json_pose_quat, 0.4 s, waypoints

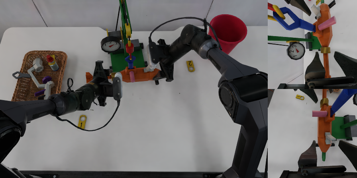R 413 -97 141, 1 47 -88, 99 13 8, 74. L 376 74 139, 69 -32 -65, -69 -1 -73, 51. Camera -8 -24 853, 43 1 -90, -1 -100 -2
{"right": {"position": [0.413, -0.097, 0.141], "rotation": [0.155, -0.630, -0.737, -0.190], "gripper": 0.074}, "left": {"position": [0.376, 0.074, 0.139], "rotation": [0.169, -0.598, 0.684, -0.383], "gripper": 0.051}}

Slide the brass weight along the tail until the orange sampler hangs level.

{"right": {"position": [0.417, -0.081, 0.102], "rotation": [0.200, -0.627, -0.727, -0.195]}, "left": {"position": [0.392, 0.062, 0.118], "rotation": [0.165, -0.600, 0.688, -0.373], "gripper": 0.050}}
